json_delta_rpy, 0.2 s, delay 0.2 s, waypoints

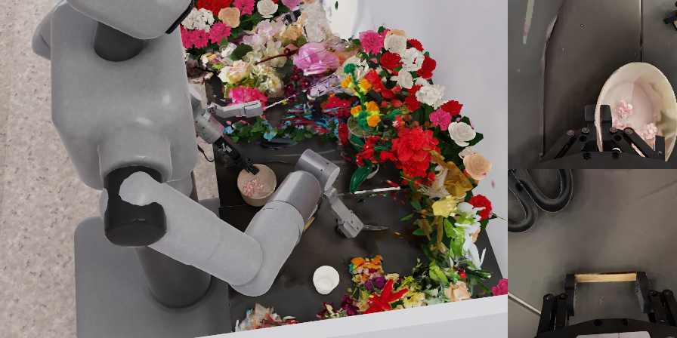R 328 5 14, 0 0 -100, -71 -71 0, 49. L 220 160 30, 63 -41 -66, 1 -84 54, 3. Camera 106 -642 1410, 7 50 -86, 99 -14 0

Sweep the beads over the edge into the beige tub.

{"right": {"position": {"x": -0.2, "y": -0.4, "z": 0.1}, "rotation": {"roll": 0.0, "pitch": 0.1, "yaw": 0.0}, "grip": 0.59}, "left": {"position": {"x": -0.9, "y": 0.2, "z": -3.0}, "rotation": {"roll": 0.2, "pitch": 0.3, "yaw": -0.1}, "grip": 0.00}}
